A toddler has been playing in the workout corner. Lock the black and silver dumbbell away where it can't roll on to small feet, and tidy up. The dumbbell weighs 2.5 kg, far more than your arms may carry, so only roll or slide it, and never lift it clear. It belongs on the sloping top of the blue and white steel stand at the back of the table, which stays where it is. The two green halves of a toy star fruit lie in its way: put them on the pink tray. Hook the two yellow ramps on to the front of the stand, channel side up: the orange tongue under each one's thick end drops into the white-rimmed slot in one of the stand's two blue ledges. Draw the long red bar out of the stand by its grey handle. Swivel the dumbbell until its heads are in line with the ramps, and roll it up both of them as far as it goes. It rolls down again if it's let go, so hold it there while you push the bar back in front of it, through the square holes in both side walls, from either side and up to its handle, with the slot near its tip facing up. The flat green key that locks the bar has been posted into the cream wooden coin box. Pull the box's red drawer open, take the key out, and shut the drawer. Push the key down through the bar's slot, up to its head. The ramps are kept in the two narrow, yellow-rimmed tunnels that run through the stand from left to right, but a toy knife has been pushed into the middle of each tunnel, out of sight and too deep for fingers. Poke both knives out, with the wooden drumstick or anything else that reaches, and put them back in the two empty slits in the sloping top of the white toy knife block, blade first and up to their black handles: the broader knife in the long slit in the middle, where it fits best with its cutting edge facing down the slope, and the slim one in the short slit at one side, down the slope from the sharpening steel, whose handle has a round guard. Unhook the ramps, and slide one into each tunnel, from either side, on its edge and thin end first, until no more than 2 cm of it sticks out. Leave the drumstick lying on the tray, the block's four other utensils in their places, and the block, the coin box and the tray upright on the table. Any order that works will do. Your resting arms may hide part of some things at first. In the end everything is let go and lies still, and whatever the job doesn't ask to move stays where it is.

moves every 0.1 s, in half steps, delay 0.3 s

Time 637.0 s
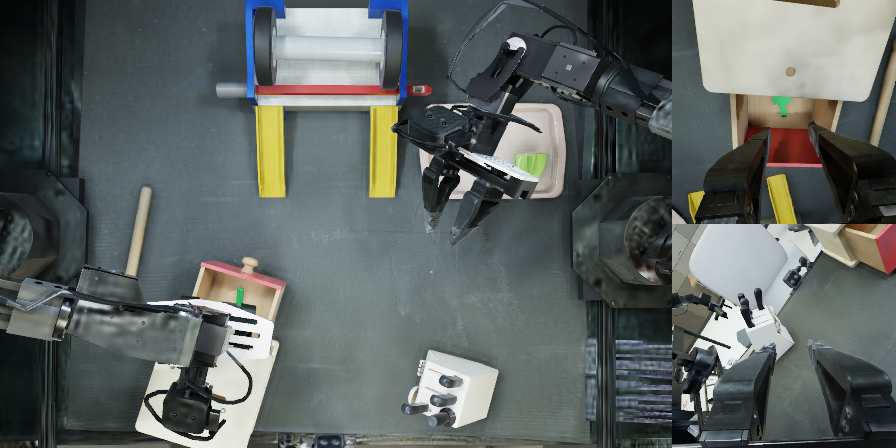C588 R534668252465534413441564549027 L465687225498600491401500515035

L504556501492500503500
L501552504493500501500
L499552507
L497550506
L497550506
L497532506
L497526506
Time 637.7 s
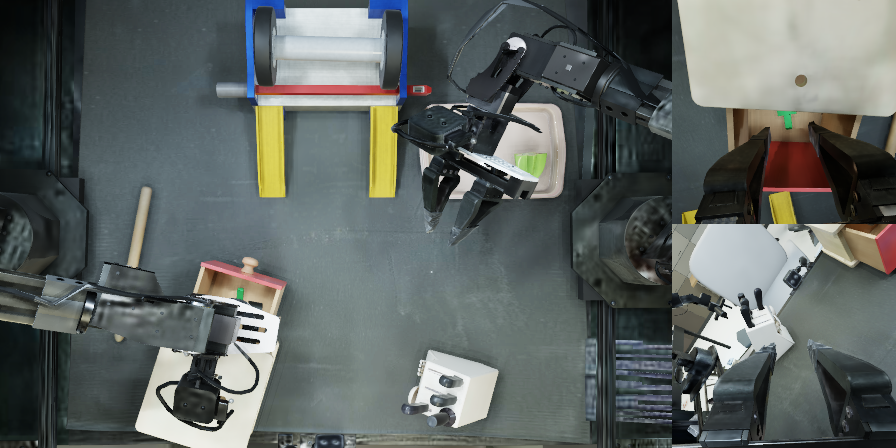C588 R534668252465534413441564549027 L466697224498599488401500515035

L497526506
L496528507
L496524507
L496522507
L496520507
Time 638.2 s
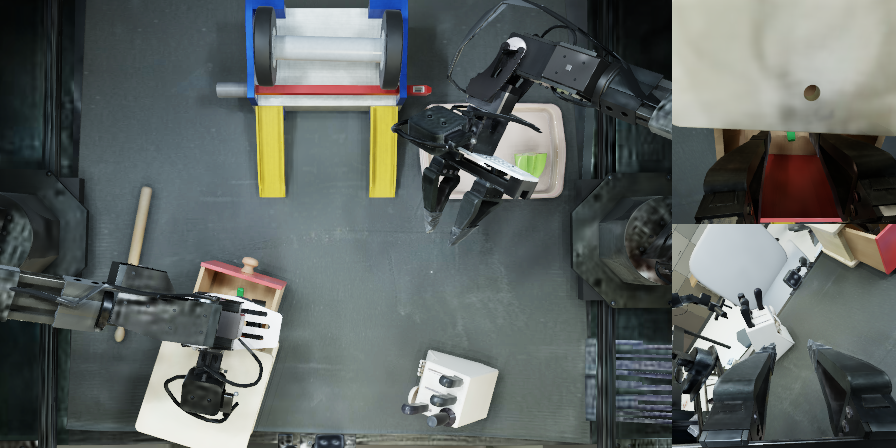C588 R534668252465534413441564549027 L466704224498599488401500515035

L496520507
L496518507
L496512507
L494506508
L496504507
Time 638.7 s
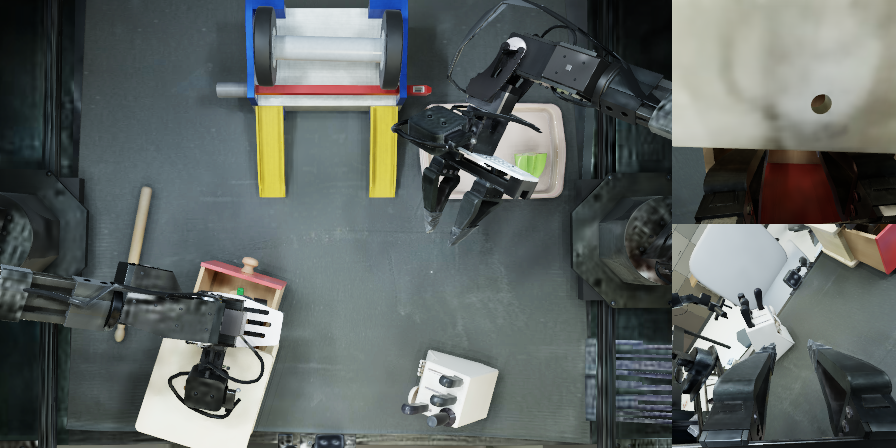C588 R534668252465534413441564549027 L466707224498599488401500515035

L494504506
L497502506
L499500504
hold
hold
